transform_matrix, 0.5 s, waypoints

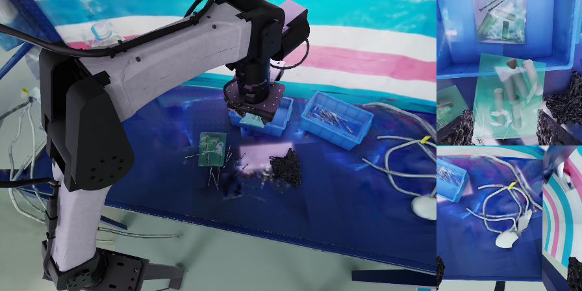R 276 -353 310, 45 2 -90, -1 -100 -2, 94. L 366 33 100, 6 -4 -100, -23 -97 3, 49. Camera 56 4 566, 43 18 -89, 21 -97 -10
right matrix: 0.895 -0.006 0.446 0.276 -0.015 -1.000 0.017 -0.353 0.445 -0.022 -0.895 0.310; gripper: 0.094
left matrix: 0.970 -0.233 0.062 0.366 -0.231 -0.972 -0.044 0.033 0.070 0.028 -0.997 0.100; gripper: 0.049

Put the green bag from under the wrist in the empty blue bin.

right matrix: 0.895 -0.006 0.446 0.276 -0.016 -1.000 0.017 -0.353 0.446 -0.023 -0.895 0.310
left matrix: 0.986 -0.157 0.062 0.406 -0.158 -0.987 0.007 0.042 0.060 -0.017 -0.998 0.070; gripper: 0.048
